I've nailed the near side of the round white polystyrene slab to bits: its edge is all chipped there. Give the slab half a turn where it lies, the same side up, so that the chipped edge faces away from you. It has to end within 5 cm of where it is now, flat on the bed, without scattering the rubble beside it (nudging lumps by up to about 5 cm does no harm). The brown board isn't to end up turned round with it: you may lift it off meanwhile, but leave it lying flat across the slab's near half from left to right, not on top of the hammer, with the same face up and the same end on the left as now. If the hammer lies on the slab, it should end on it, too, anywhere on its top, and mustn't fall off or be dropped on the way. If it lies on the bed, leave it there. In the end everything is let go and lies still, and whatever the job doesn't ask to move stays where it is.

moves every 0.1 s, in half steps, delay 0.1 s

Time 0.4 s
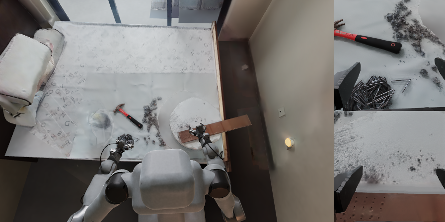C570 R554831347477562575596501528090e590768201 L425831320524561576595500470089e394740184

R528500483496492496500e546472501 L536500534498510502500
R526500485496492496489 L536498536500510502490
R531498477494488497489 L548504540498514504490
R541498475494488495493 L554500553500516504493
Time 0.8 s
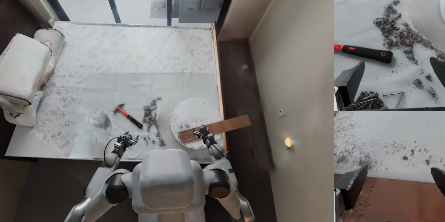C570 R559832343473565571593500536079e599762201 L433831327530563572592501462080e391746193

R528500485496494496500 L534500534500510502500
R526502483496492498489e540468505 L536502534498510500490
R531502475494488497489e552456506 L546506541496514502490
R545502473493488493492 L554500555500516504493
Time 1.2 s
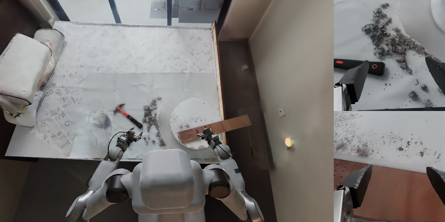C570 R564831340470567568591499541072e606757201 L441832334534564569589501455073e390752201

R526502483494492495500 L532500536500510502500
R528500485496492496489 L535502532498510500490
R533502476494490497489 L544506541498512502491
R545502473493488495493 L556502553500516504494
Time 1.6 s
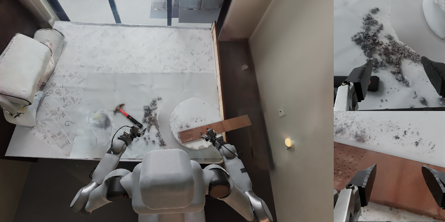C570 R571831335467571562587498549058e614749202 L450832343540566564584502446061e390759212

R528502483496492496500 L536502534498510502500
R528502485496494496489 L534500534498510502490
R531502475494490497489e529460507 L544506541498512502490e500516568
R543500475493488495492e535454512 L554502553498514502493e505518583
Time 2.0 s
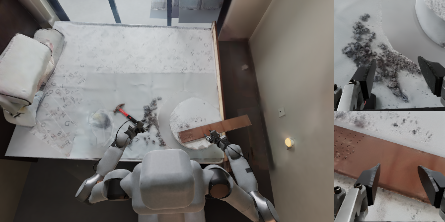C570 R577831330464574557584498555048e619743202 L459833351544567559579502438052e391764223

R530502483494492495500 L532502534498510504500
R528502485496492498489 L534500536500510502490
R533502476494488497489 L544508541498514502490
R545502473493488493493 L555504551498516502493
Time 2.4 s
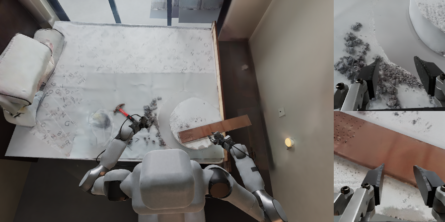C570 R582832326462577551579498561038e623736204 L467834358548569554573503432043e392767236

R530500483496494496500 L530502536498508504500
R528500485496494498489 L532502536498508502490e505498559
R533502476494488497489 L544506541498514504490e511496576
R545502475495488493492 L554502553498516504493
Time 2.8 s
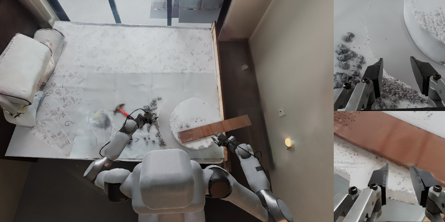C570 R588832322460579546574499567028e626731205 L476834366551571548567502426033e396769249

R530502483494494495500 L534502534498510502500
R526502483494492497477 L530504534500510502490
R533500478494488495478 L540508541498512504490
R545502475495488493488 L556502553498514502493
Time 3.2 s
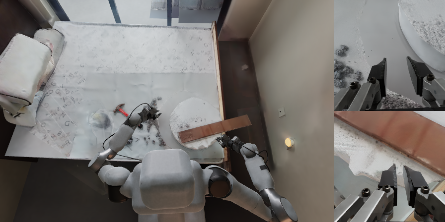C570 R593832318459582541570500571013e629727207 L482835373554572543561502421026e399769260

R528500485496494498500 L532502536498510502500e517486558
R526504487494494497500 L528504535498510504480e517482558
R524506483494488495500 L537508543497512506480
R532508484495488493500 L554502553500516504489
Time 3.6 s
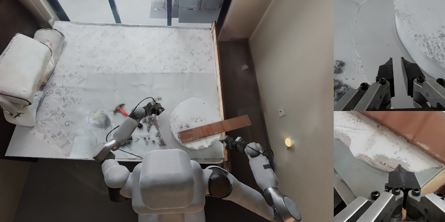C570 R600832314459584534564501577000e631723209 L493836381556574536553501415005e406767275

R519506488496494498500 L532502534500510502500
R513516493498496500500 L524506533498508502500
R511526495 L532512534496512504500
R511530493 L540506539498514504500
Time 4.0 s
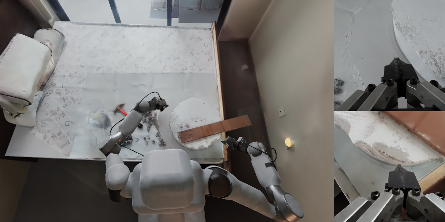C570 R603835312458586530560501580000e632722211 L501837389558575530545501411000e414764287

R509524495 L528506533500510504500
R506516497 L513508524498506502500
R502514500 L511514511
R500516502 L505518507
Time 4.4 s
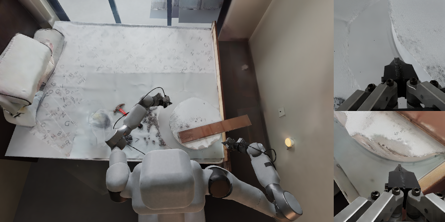C570 R605839311458586530560502580000e633723213 L507837394560576525539500408000e422761296

R500514502 L506520501e505494509
R500512502 L506516503e503492508
R500510502 L504514502
R500510502 L506512503
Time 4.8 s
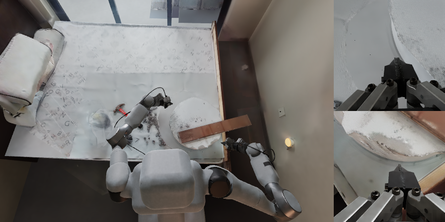C570 R604841311458586530560501580000e633724214 L508841394560576525539500408000e424760298

R500510502 L508514503
R500508502 L506510503
R500504500 L502506502
hold
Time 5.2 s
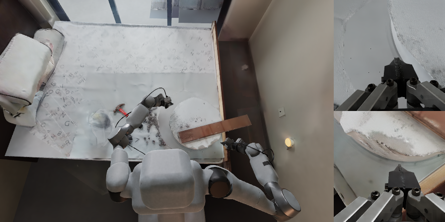C570 R604843312458586530560502580000e633725215 L510843395560576524539499408000e426760298

hold
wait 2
R500516502 L502518500
R498530504 L504536498
R495546506498500498500 L507558491
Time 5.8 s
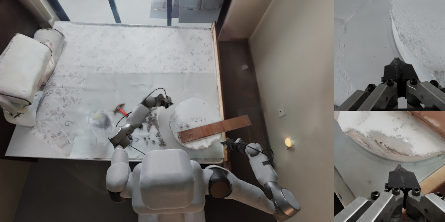C570 R604845312458586530560501580000e633726216 L510845395560576525538500408000e427760298

R495550507 L508568487
R495534506 L504550486
R491524511 L512524479
R484520514 L523510476
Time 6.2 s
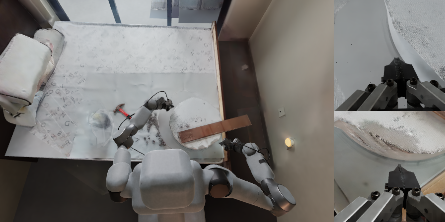C570 R603853313459586529560501580000e633730220 L512855393559577525539500408000e433762298

R484518512 L527506473
R484510512 L521504478
R484504514 L518500482
R484500514 L514500483e488498497
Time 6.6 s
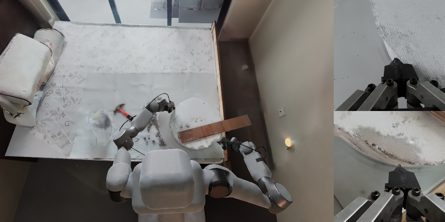C570 R600856315459587529560501580000e632734221 L516855390560576525539500408000e432764296

R487500511 L512502485e488496501
R487500511 L508502487
R487500511 L514500487
R482496514 L518500484
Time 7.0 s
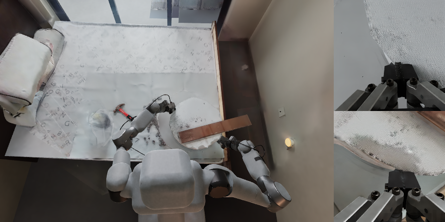C570 R599856317460587529560501580000e632735223 L518856388559577526539501408000e431764296

R480496514 L520500480
R483494512 L520500480
R483492512 L520500480
R483490512 L520500480
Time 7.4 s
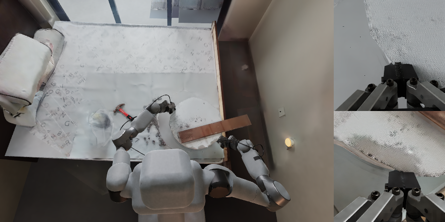C570 R598857318461588528560501580000e631736224 L517856388558577527540502408000e430765295

R483490512 L520500480
R485490510 L520500480
R485490510 L520500480
R483490510 L522500480
R483490510 L522500482
R485490510 L520500482
R485490510 L520500480
R483490510 L522500480
R483490510 L522500480
R485490510 L520500482
R497490522 L512500467
R510490533 L504500452498506498500
R528490554 L498500431498508498500
R537490565 L497498417498508498500
R524490553 L508498434498506496500
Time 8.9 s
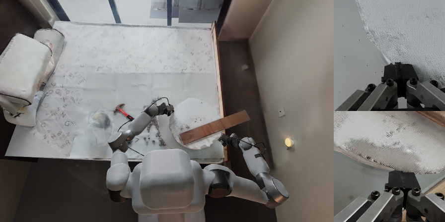C570 R603857323460587528560502580000e631738227 L513856381557577527539503408000e423766291

R518490554 L512498433496508496500
R517492560 L507498420496508498500
R519492565 L511496423498508496500
R513492566 L517496419498508496500
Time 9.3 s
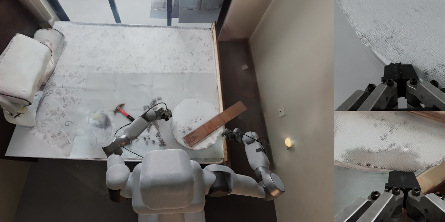C570 R610857333461588528560501580000e631742235 L510856371558578525537502407000e415767283

R508492571 L518496413498508496500
R503492565 L521496422496508496500
R496492566 L528494419496510496500
R492494570501498506500 L528494415498508496500
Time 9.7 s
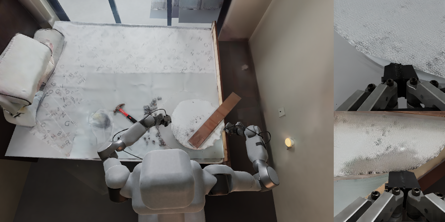C570 R615857345462588529561500580000e628747244 L509857358558578523535502406000e408768276

R490492565501498506500 L531494423498508496500
R484494567 L537492420496508496500
R480496572 L540490418498508496500
R478494566 L541490424499508494500
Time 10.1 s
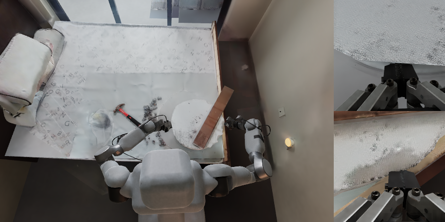C570 R617857357461588528560501580000e624752256 L510857346558578522532502405000e405769270

R473494563 L549490423499508494500
R468498567 L556488420498508496500
R467496561 L553488426497508494500
R457500555 L554486434499508494500
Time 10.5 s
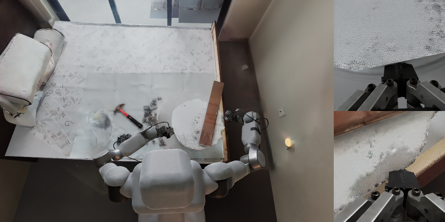C570 R616856369461587529561500579000e619755267 L514858335559578520530502404000e403770265

R455502559 L564484431501508494500e509508491
R456502553 L566484435499508494500
R452502549 L572482438499508492500
R448504550 L575480446501506492500
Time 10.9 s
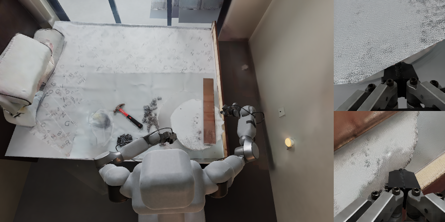C570 R611855383460587530561500579000e612755280 L521859322559579517526501403000e404771262

R449504542 L570478454501506494500
R452504531 L564476465501506494500
R457506525 L557476480503502494500
R472508519 L538478488505500494500
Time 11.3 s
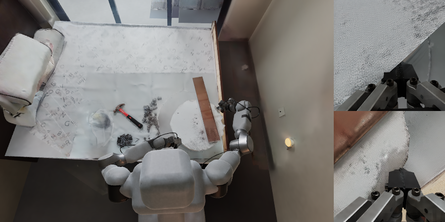C570 R604855392460586530560500580000e606754290 L530859312560579513523499403000e407774261

R489508511 L519478490505502493500
R509510509 L498482486503500494500e478488497
R520508520 L483488476e471484493
R540500505 L457492475
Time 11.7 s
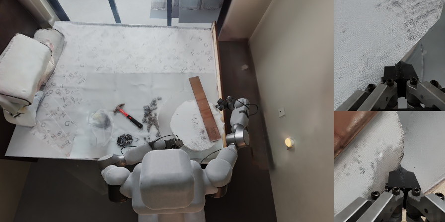C570 R602856395459586529559501581000e601752298 L532857310562577515523500403000e407774260

R560492483498506502500 L438494479
R575500464496506502500 L428496480500498500500
R540500481 L459494487
R521498472 L463494510498496500500
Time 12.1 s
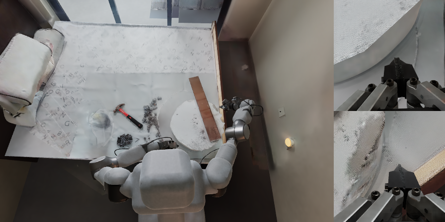C570 R614855393461587530562500579000e600745304 L520856306562577516523501403000e396768256

R523494456500500504500 L456488533500494500500
R541494442 L436492547502494502500
R531496437500504498500e583552359 L448490550500496500500
R512494435e562532380 L451490559500496500500
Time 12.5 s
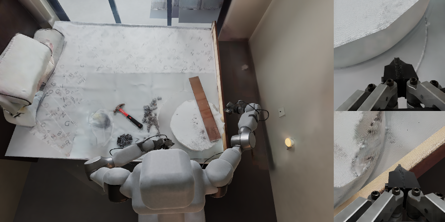C570 R621854384460586530564502577000e608749292 L511854311562577517526501404000e392764255

R509494439502498500500 L452492563500494500500
R506496464 L467498541
R507498459 L473498543
R504494448500502500500 L474496553500496500500
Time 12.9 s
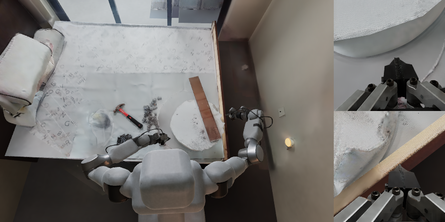C570 R624854374460587531563502577000e617753276 L504853321561577519529501404000e389761257

R514498429 L463496574502492500500
R501498458 L479498544
R495500457500502500500 L483498546
R496496447 L485498557500498500500
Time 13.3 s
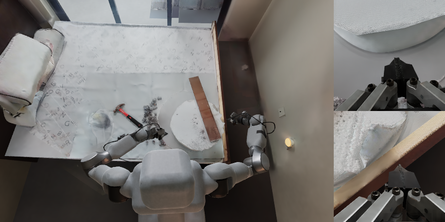C570 R625853363461587531565501576000e623751262 L498853331561577521532501405000e389760260

R503500426500502500500 L477496578502494500500
R497500455 L484498549
R493502455 L489498547500496500500
R490498447500502500500 L491500557498496500500
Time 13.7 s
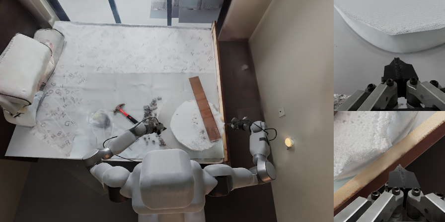C570 R625852353461586533566501575000e627748250 L495852343560577523534501406000e392761265

R492500429 L487498579
R491500455498502500500 L488498551
R485500458 L496500550500494500500
R478498449 L505504559
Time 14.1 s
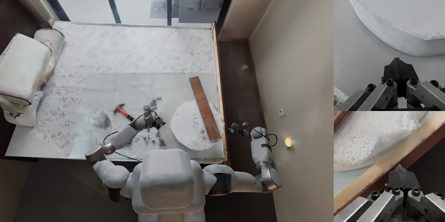C570 R624852343462587533567501574000e630744240 L494852354560577524536501407000e395761271

R476504431498502502500 L505500575500494500500
R483504456 L498500552
R481502458 L503502547
R475500451502504500500 L509504557498496500500
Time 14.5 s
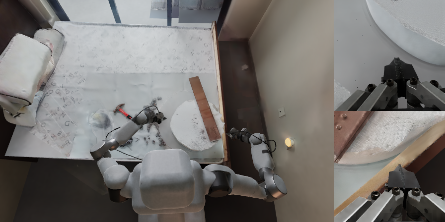C570 R621853333462587533568502573000e632740232 L495852365559577526539501408000e400762277

R467504434 L513502576500494500500
R477502457 L504502549
R474500465498502500500 L509504545
R467500458 L520506555500496500500
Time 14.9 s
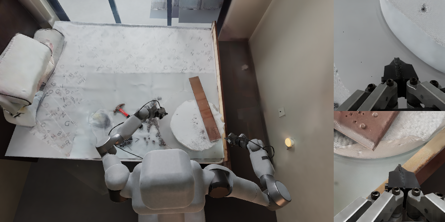C570 R616854323463586534569502572000e632736224 L498853376558577527541501409000e408762284

R453506440500502502500 L532502568500494500500
R470504462 L518504540
R467502470 L520504539
R463500472500504500500 L525508541500496500500
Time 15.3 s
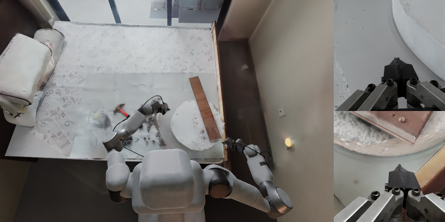C570 R610855315463586534571502571000e630733216 L503853386558577528543501410000e417762292

R456506463 L537502543
R465504472 L524506535
R480500486 L509506523500496502500
R483500486 L508504519
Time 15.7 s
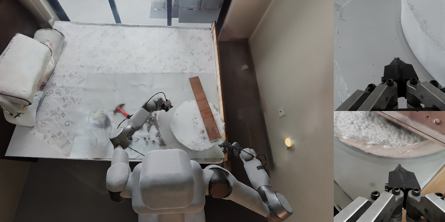C570 R603855309464586535572501570000e628733211 L509855393558576529544501410000e427761297

R483500488 L510504515
R483500486 L512500516
R487500490500502500500 L509502513
R489502491 L507504511498498500500
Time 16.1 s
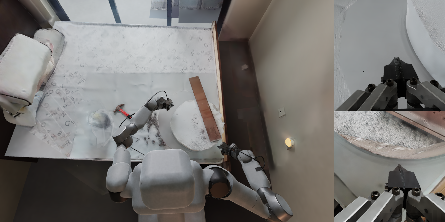C570 R599856307464586535572501570000e628732208 L511855397557577530546501411000e432760300

R489500491 L509502511
R489500491 L509502511
R491502493 L509500511
R494500495 L504500504
